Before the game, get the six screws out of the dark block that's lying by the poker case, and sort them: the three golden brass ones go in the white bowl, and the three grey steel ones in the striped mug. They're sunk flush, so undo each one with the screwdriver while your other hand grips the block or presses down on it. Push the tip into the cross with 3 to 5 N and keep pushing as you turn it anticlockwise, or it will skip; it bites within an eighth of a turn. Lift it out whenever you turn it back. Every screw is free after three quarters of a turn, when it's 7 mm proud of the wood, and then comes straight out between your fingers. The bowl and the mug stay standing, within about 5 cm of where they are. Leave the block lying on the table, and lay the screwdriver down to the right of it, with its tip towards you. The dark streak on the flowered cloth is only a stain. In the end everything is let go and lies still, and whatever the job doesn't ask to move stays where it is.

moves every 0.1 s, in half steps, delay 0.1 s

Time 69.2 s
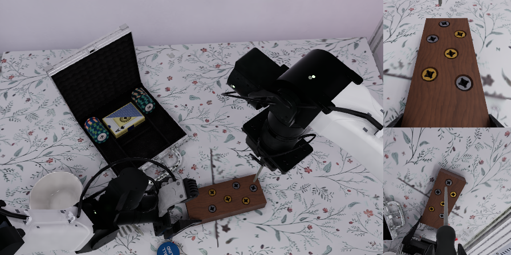C560 R530654321493600507558510419023 L500697316584551519523500403072

R498506499499520502490
R500506500499510502490
R500506500
hold
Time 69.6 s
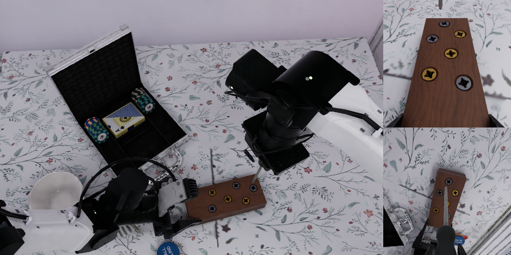C560 R530654321493600507548510413023 L500697316584551519523500403072

hold
hold
hold
hold
hold
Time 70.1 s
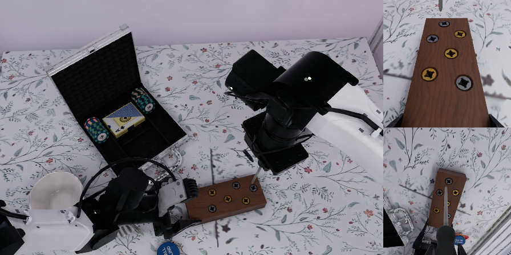C560 R529655321493600507548509413023 L500697316584551519523500403072

hold
R503496499
R503496499
R508498502503502499490
